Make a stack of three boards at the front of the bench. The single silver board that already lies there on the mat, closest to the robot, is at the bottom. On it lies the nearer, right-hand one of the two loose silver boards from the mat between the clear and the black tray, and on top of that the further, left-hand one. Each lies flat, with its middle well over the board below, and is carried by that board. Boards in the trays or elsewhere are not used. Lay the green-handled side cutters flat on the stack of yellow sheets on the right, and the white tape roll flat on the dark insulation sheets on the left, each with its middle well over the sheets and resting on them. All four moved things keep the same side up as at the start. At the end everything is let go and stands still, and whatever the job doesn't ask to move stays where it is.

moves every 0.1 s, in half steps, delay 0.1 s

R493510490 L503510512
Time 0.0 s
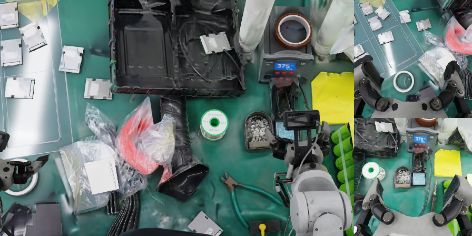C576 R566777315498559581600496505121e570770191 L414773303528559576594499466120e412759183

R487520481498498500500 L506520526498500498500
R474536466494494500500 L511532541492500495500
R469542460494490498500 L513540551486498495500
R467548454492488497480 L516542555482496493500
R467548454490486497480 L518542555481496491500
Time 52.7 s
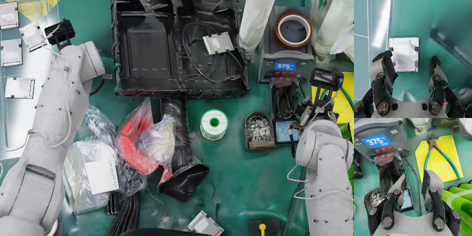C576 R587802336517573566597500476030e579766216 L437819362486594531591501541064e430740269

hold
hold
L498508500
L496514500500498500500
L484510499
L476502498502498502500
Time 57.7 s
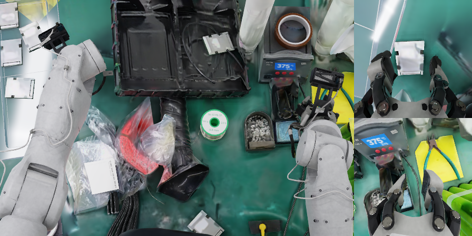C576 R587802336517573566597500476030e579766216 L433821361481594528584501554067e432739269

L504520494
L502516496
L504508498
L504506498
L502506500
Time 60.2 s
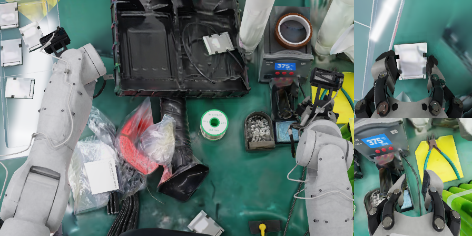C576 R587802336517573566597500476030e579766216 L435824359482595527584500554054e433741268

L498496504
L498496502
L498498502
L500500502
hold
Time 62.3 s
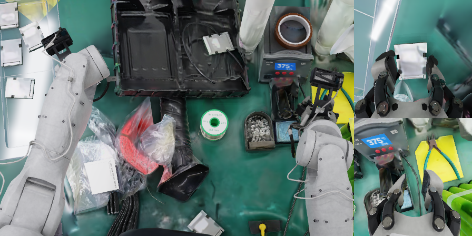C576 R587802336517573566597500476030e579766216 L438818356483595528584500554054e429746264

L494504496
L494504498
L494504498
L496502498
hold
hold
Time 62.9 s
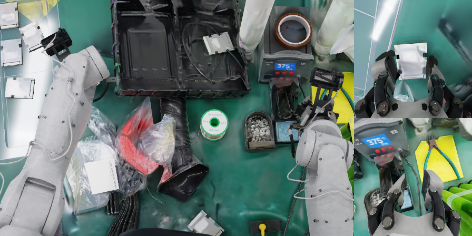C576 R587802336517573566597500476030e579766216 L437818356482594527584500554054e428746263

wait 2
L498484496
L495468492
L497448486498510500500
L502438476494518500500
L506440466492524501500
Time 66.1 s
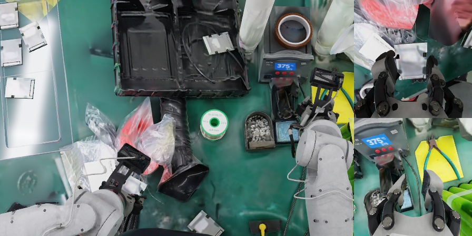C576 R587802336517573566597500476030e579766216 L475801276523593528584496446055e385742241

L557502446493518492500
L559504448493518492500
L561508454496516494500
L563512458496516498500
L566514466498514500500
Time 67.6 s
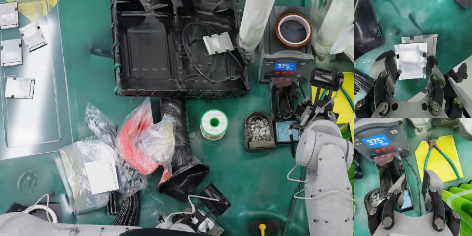C576 R587802336517573566597500476030e579766216 L514814259524595522571499429055e420758247

L518512499
L514510499
L512510499
L512510497
L510510497
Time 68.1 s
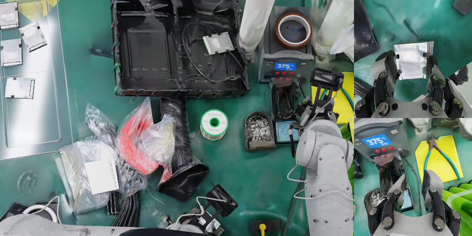C576 R587802336517573566597500476030e579766216 L517817259523594523571500429055e424759246

L508510497e509510483
L508508497e509510481
L508506497
L506502502
L504498504
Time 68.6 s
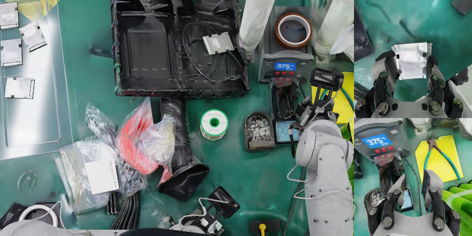C576 R587802336517573566597500476030e579766216 L518819258523595523570500429055e425760244

L504498502
L504498502
L504498502
hold
hold
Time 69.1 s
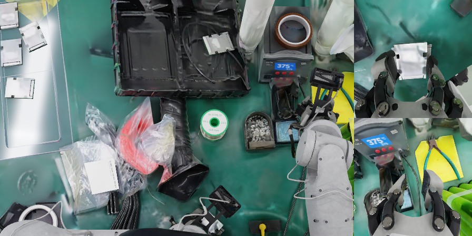C576 R587802336517573566597500476030e579766216 L518819259523594523570500429055e425760244

hold
L500500500500500500518
L500500500500500500518
L500500500500500500512
hold
hold
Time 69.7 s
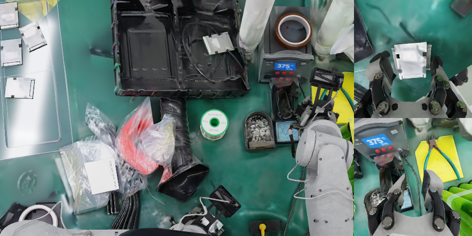C576 R587802336517573566597500476030e579766216 L518819259523594523570500429071e424760244

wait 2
L498484498502502496500
L496468496501504492500
L478452499505504488500
L462444505507504484500
L457448517502500494500
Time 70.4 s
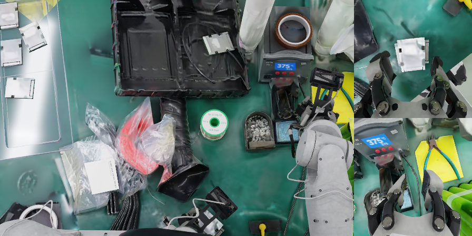C576 R587802336517573566597500476030e579766216 L515810259532591525568496427071e420758246

L458456525496496506500e477486516
L474458526497496512500e508486530
L483462515497496516500
L499474508501498508500
L497486518508504503500
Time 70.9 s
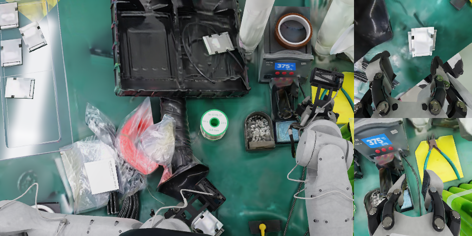C576 R587802336517573566597500476030e579766216 L509801262524595522571499429071e416753254

hold
hold
hold
hold
hold
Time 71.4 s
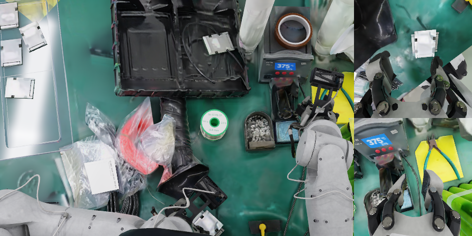C576 R587802336517573566597500476030e579766216 L509801262524594523570500429071e416750258

hold
hold
hold
hold
hold
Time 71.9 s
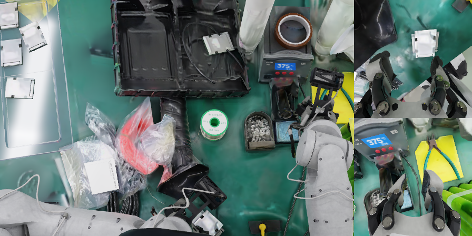C576 R587802336517573566597500476030e579766216 L509801262524594523570500429071e416750258

hold
hold
hold
hold
hold
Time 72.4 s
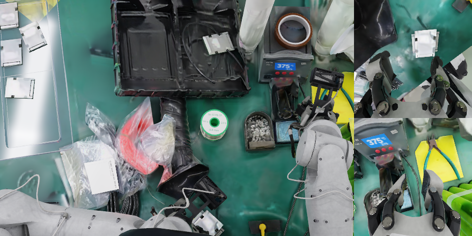C576 R587802336517573566597500476030e579766216 L509801262524595523570500429071e416750258

done
